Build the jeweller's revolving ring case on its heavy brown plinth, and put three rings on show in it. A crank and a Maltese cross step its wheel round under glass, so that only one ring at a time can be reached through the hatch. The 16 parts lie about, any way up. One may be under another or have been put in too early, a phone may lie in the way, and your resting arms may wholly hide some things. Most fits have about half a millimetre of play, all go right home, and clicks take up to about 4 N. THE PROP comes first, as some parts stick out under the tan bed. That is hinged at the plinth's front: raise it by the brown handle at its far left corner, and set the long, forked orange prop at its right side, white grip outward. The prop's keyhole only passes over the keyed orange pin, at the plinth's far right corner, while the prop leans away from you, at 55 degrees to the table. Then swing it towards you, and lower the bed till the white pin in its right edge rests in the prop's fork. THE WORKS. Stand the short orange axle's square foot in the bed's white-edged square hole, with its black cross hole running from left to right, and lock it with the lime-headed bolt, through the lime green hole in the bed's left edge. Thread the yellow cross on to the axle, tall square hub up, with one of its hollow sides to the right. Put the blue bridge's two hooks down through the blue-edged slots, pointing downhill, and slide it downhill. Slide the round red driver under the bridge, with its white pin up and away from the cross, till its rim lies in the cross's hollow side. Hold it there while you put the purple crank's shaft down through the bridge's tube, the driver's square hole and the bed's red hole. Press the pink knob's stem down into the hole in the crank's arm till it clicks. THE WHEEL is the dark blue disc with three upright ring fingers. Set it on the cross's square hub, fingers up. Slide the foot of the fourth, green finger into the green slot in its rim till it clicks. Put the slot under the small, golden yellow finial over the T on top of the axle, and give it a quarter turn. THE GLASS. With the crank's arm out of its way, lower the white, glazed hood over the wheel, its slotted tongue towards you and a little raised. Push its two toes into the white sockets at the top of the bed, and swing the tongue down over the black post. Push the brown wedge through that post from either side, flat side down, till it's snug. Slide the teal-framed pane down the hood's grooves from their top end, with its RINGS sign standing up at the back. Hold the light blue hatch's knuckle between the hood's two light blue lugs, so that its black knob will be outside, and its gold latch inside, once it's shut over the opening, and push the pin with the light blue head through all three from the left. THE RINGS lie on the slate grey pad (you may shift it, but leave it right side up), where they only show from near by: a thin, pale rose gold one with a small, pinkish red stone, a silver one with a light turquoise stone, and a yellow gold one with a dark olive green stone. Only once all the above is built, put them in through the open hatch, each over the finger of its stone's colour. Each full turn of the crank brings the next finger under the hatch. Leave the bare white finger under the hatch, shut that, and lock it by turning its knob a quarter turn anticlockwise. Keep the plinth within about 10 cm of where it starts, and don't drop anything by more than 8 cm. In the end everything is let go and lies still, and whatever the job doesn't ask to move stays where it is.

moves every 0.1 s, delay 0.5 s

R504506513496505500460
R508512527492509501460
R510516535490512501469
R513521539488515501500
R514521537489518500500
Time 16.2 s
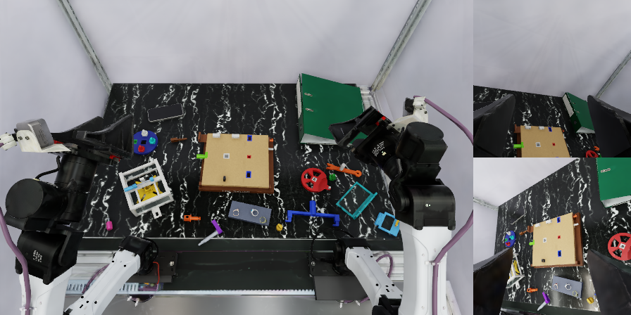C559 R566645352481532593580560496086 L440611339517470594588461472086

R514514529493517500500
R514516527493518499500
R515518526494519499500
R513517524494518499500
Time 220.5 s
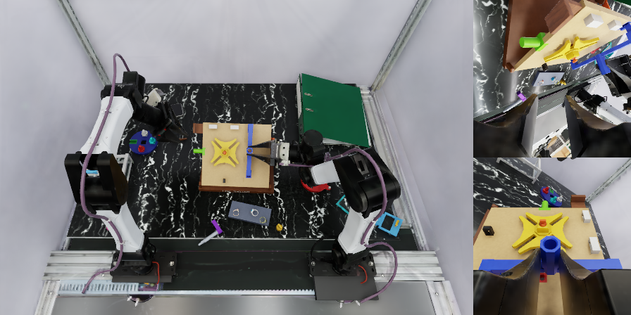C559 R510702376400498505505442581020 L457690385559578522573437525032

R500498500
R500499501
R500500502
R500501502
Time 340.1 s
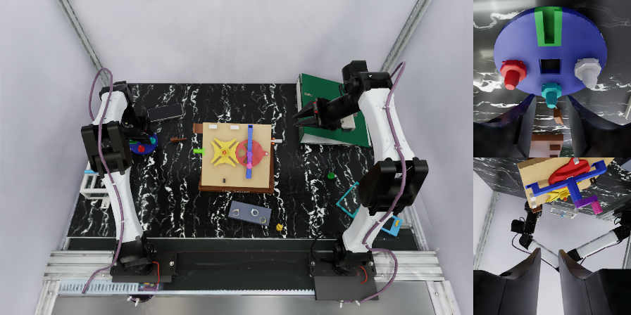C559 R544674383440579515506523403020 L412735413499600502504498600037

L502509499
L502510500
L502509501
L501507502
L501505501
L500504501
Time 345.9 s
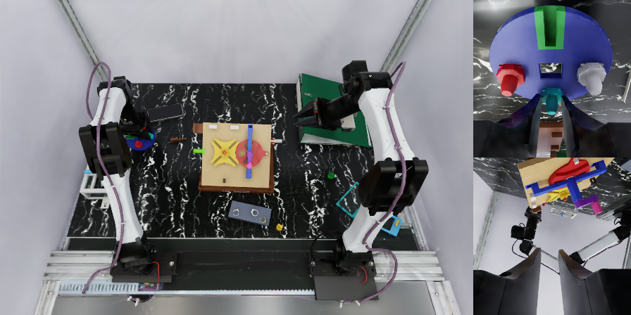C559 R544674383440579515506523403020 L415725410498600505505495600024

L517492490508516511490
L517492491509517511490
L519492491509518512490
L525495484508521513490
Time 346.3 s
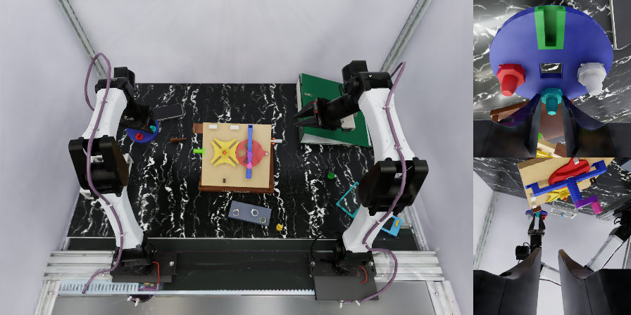C559 R544674383440579515506523403020 L424706404493596525523477595024

L532492482509523514490
L533492484510524514490
L530496484510523515490
L528500486509523515490
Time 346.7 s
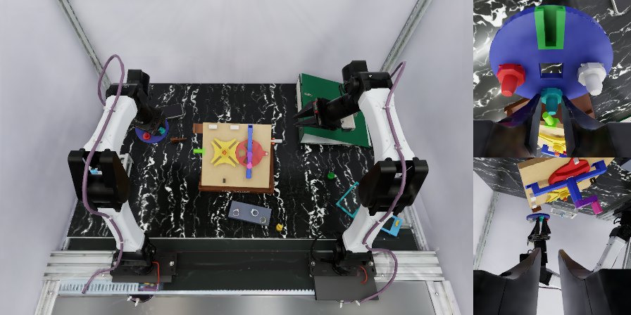C559 R544674383440579515506523403020 L434701398490593534541473587024

L528502486508523515490
L529503488508523514490
L530504488508523514490
L531506488507523514490
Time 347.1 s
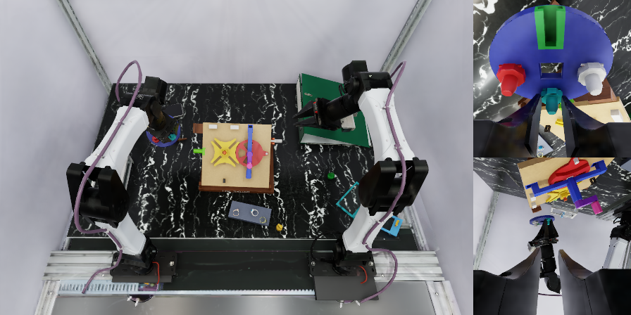C559 R544674383440579515506523403020 L446697390490590543563472573024

L532507488507523514490
L533509489507523513490
L533511489506523513490
L534512489506523512490
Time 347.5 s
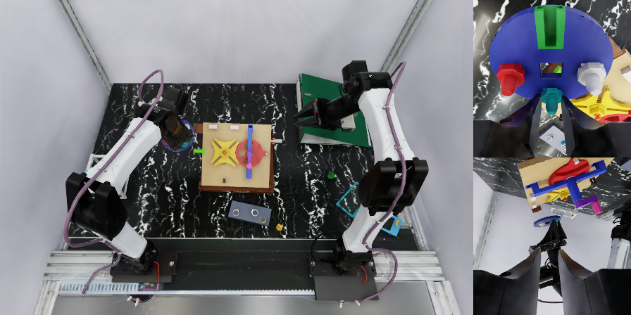C559 R544674383440579515506523403020 L458696383491586550581477554024

L535513491506522511490
L525514496505517509490
L522517498503514509490
L519520500502512509490
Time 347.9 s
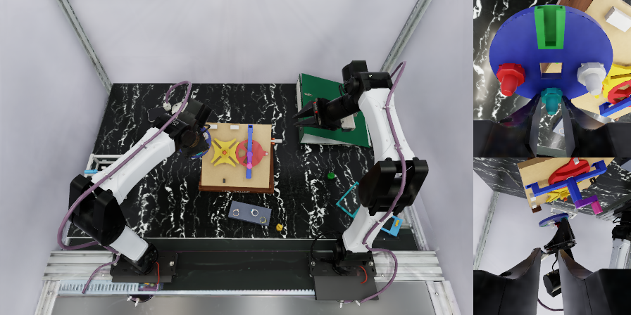C559 R544674383440579515506523403020 L471698376496584555594484531024

L519522500502511509490
L515519502502508507490
L513515504502507506490
L510515506502506505490
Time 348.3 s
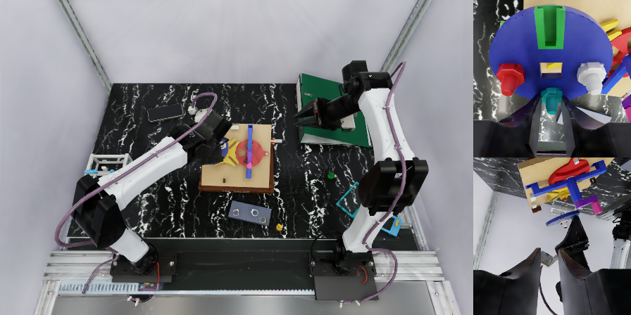C559 R544674383440579515506523403020 L483698369503581558599489509024

L509515506502505505490
L508515509502504504490
L506515511503503503490
L503515513503502503490
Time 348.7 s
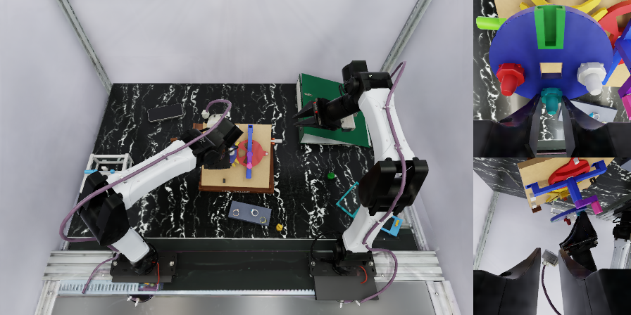C559 R544674383440579515506523403020 L488701366505582557600494499024

L502517514503501503490
L501519514502500503490
L499520513501500504490
L498520512501500504490
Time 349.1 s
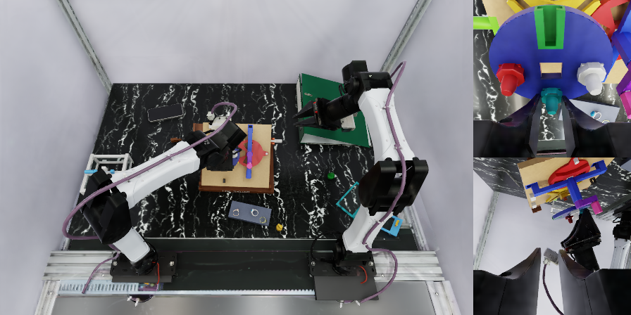C559 R544674383440579515506523403020 L490703366506582557600496495024

L497517511501500504490
L496515510501500503490
L496515509501500503490
L496515509501499503490
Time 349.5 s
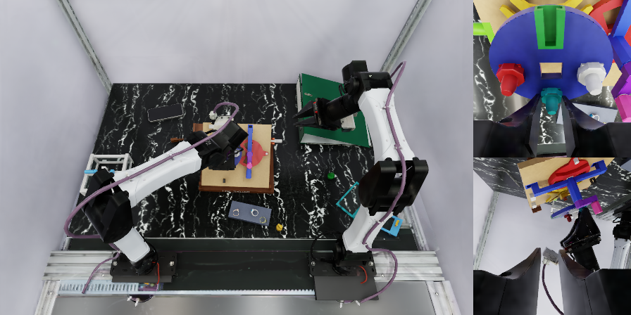C559 R544674383440579515506523403020 L492703367507581558600496493024

L496515509501499503490
L497513508501500503490
L498508506
L499502504
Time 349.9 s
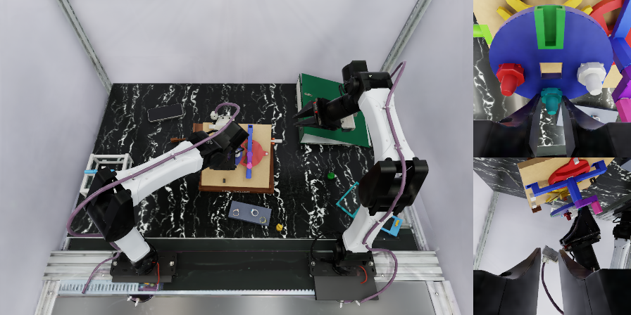C559 R544674383440579515506523403020 L492704368507581558600496493024

L500499502
hold
hold
hold
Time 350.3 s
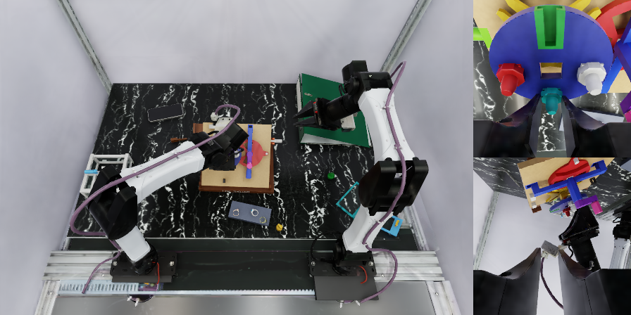C559 R544674383440579515506523403020 L491708369505582557600498493024

hold
hold
hold
hold
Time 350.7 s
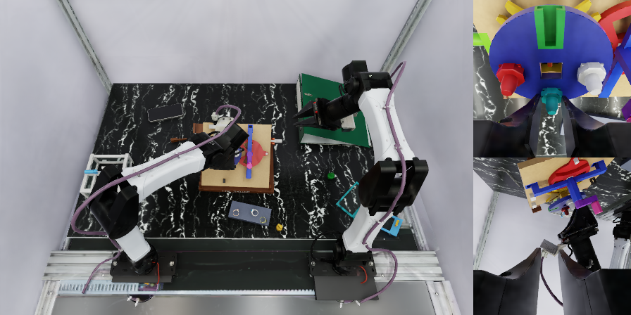C559 R544674383440579515506523403020 L491708370505581559600499493024

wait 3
L500500500
hold
L500501500
L500502501
L500502501
L500503501
L500503502
L501503502
L501503503
L502503503
L502504503
L503504503
L503504503
L503504504
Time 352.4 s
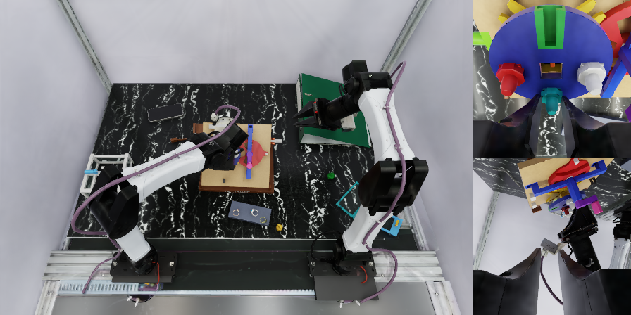C559 R544674383440579515506523403020 L490709370504581558600499493024

L503504504
L503504504
L504505504
L504505504
L504505504
L504506504
L504507504
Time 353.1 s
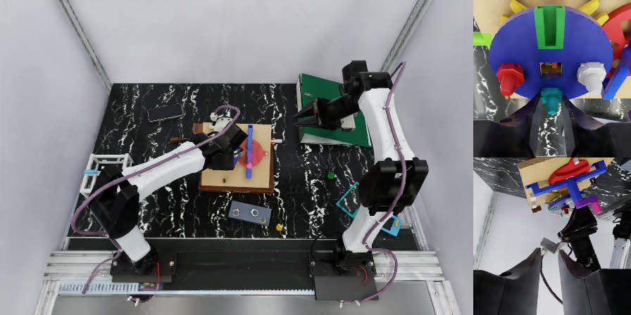C559 R544674383440579515506523403020 L490709370504581558600499494024

L504508504
L504508505
L504508505
L504508505
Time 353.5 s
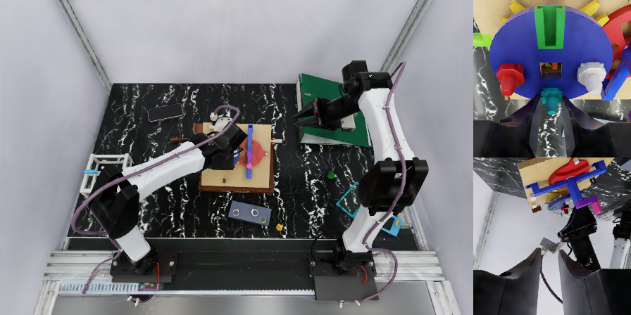C559 R544674383440579515506523403020 L490709371504581559600499494024

L504507504
L504506503
L504506503
L504505503
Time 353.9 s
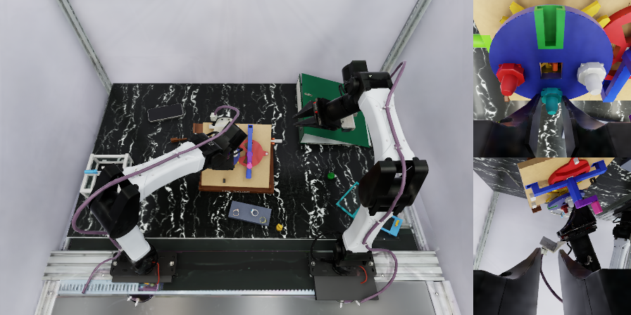C559 R544674383440579515506523403020 L490710371504581559600499494024

L504505502
L504505502
L504505502
L503505502
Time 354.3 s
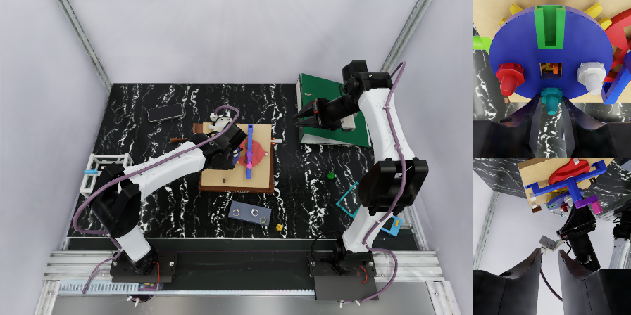C559 R544674383440579515506523403020 L490710372504581559600499494024

L503504502
L504503502
L504503502
L503502502
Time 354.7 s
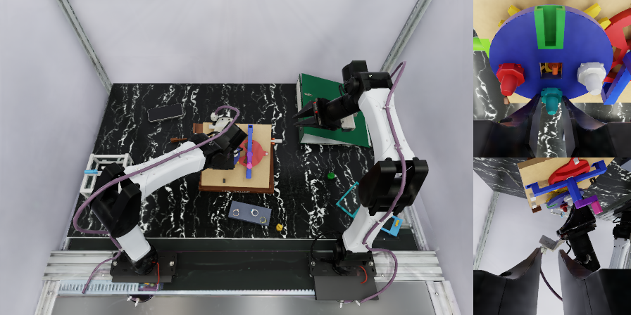C559 R544674383440579515506523403020 L490711372504581559600500493024

L503501502
L503500501
L503499501
L503499501
L502499501
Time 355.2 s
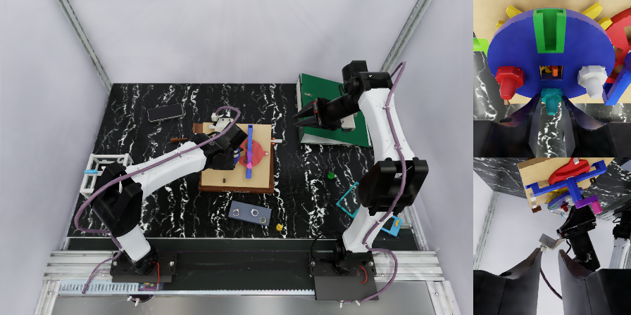C559 R544674383440579515506523403020 L490711372504581558600500493024

L502499501
L502499501
L502499501
L501499501
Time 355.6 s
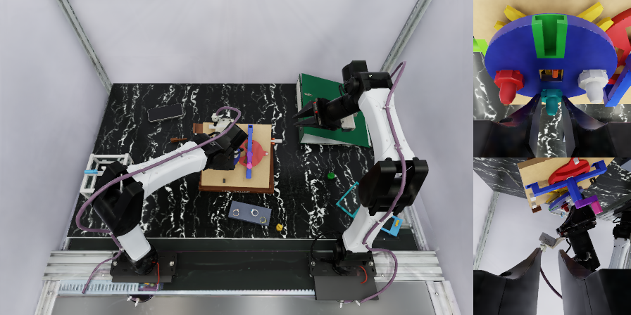C559 R544674383440579515506523403020 L490712372504581558600500493024

L499497499
L498495497
L498495497
L498496498498499501490
L499497498496499501490
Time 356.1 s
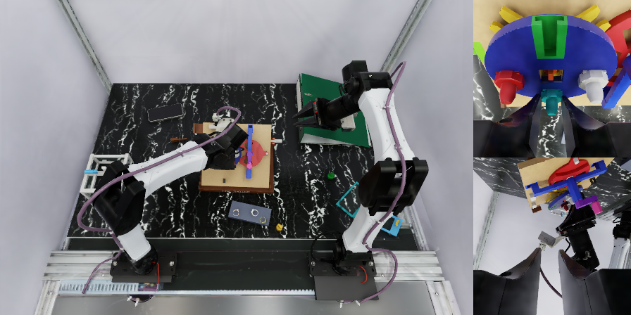C559 R544674383440579515506523403020 L491713373505581558600499493024

L499497499494499501490
L499498500492499501490
L499501501490499502490
L499502501490499502490
L500502501490499502490
L500501500490500502490
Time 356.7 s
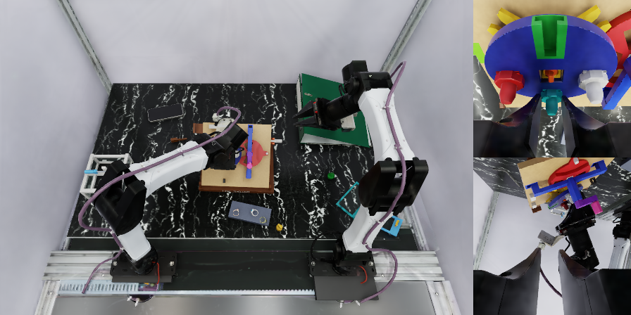C559 R544674383440579515506523403020 L491713373505582557600499493024

L500502500491500502490
L499503500492500502490
L499502500494500501490
L499502500496500501490
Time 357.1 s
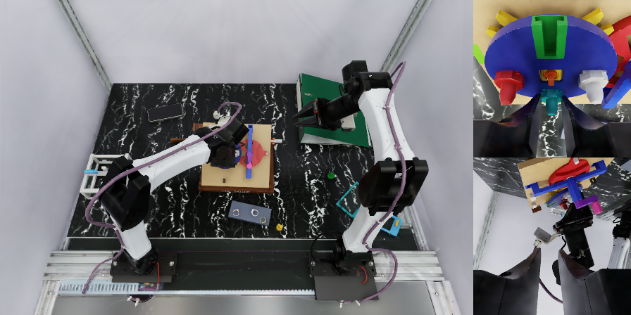C559 R544674383440579515506523403020 L491713374504586551600500493024

L499502500497500501490
L499503500
L499502500
L499503500
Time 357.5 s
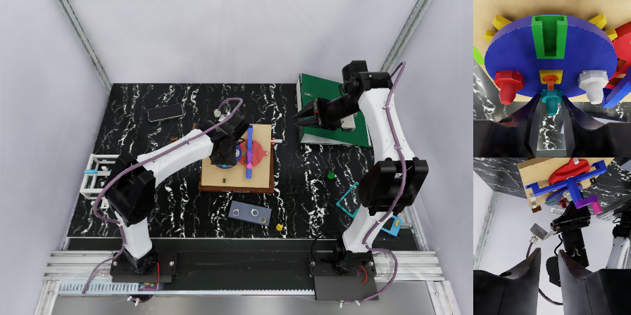C559 R544674383440579515506523403020 L491714374503589545600500494024

L499503500
L499503500
L499503500
L499503500
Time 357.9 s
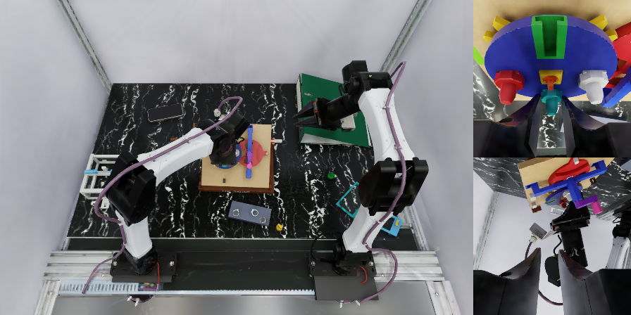C559 R544674383440579515506523403020 L491714374503590544600500494024

L499503500
L499503500
L499503500
R510505502497504494536 L499503500500500500514
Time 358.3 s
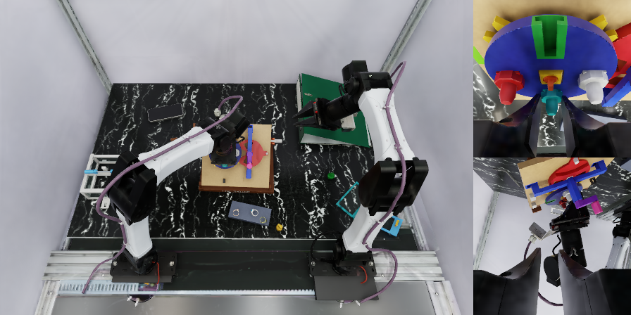C559 R544674383440579515506523403020 L491713374502590543600500494024

R520510505494508488536 L499502500500500500514
R531520505491511482527 L499503500500500501513
R538529504489513479500 L499499498
R541538499487514477500 L500491497
R541542496487513477500 L500486496
R533537495488511481500 L500485496501501500500
R533538493489510482500 L500477496
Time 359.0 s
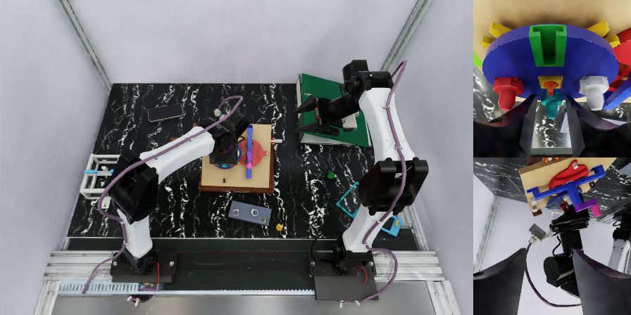C559 R546675384444582516505522403055 L491715375502591542600500495036

R534538492490510481500 L501469495
R532536492491509483500 L501467495
R534536493493510482500 L500466496501500498500
R536534494495510481500 L498468495499500498500
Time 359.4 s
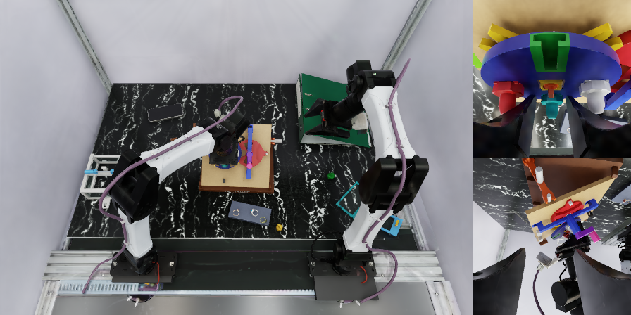C559 R556682385462592514497514401056 L491715375502591542600501495036

R534533493495509482500 L497468496499499497500
R535531492496509481500 L494464500497497493500
R536530491498509480500 L488463503495495489500
R536531489498509480500 L486462505494494487500
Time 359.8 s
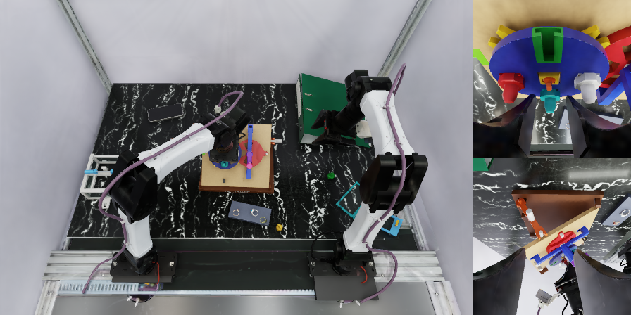C559 R563693382476597506491504400056 L492711375502590543600500495036

R537531488498508480500 L485467504494494485500
R537531489499508480500 L487472501494495483500
R536531489499507480500 L488477498495496483500
R533531489499507481500 L486479498496496479500
